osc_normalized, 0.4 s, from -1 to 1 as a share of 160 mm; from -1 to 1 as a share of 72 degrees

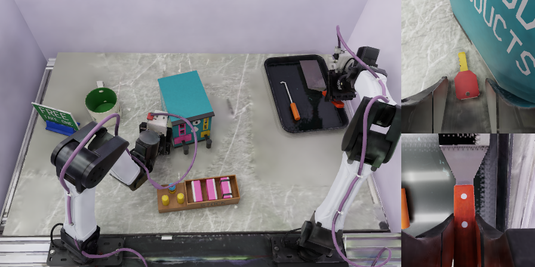R 488 -459 76, 54 6 -84, 9 -100 -1, 23. L 375 123 18, 91 -20 -36, -22 -98 1, 46. Camera -174 22 975, 50 -3 -87, -2 -100 3

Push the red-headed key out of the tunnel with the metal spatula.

[-0.003, 0.005, -0.001, 0.002, 0.001, 0.000, 1.00, -0.003, 0.003, -0.003, 0.000, 0.000, 0.000, 0.00]
